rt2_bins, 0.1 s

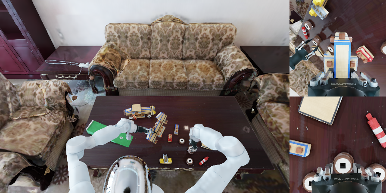R 503 -407 35, 0 0 -100, -100 -6 0, 51. L 587 -89 160, 18 -82 -54, 63 52 -58, 31. Camera -81 -59 1262, 70 4 -71, 3 -100 -3

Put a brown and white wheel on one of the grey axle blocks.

0 127 129 135 128 128 128 229 128 128 128 128 128 128 255
